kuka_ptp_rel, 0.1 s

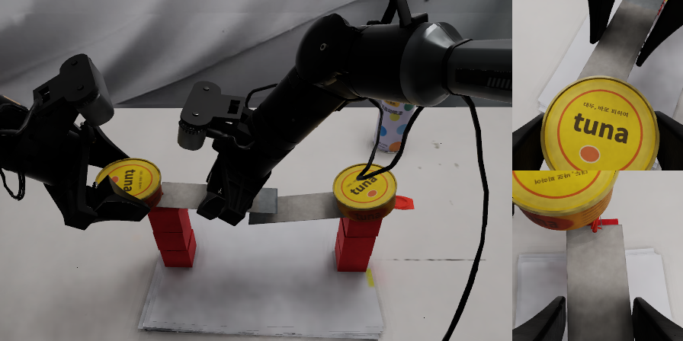R joints 35 113 -90 35 50 -66, 334 59 145, 6 59 -80, 99 -11 -1, 46. L joints -9 87 -58 -39 50 80, 316 151 182, 29 -52 -80, -90 -43 -5, 72. Camera 10 -13 488, 73 4 -69, 1 -100 -4

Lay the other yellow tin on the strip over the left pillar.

R: GRIP(0.0)
L: PTP_REL {A1 -0.18, A2 1.82, A3 -0.87, A4 -0.65, A5 -0.20, A6 1.96}
L: GRIP(31.9)
